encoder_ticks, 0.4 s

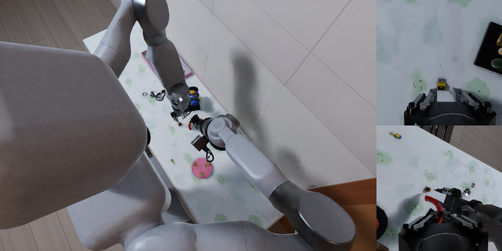R joints 37 62 -89 114 -22 11 -27, 330 126 235, 1 58 -82, -28 79 55, 9. L joints -48 -65 136 -110 114 -19 -5, 328 232 55, 1 1 -100, 100 -6 1, 29. Camera 107 -174 1105, 21 31 -93, 83 -56 0
2464,2751,1041,3348,1798,2172,1743,9,1507,1303,3597,795,3340,1829,1986,29

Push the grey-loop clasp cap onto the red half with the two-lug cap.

2464,2751,1041,3348,1798,2172,1743,0,1526,1291,3596,803,3353,1836,1987,30
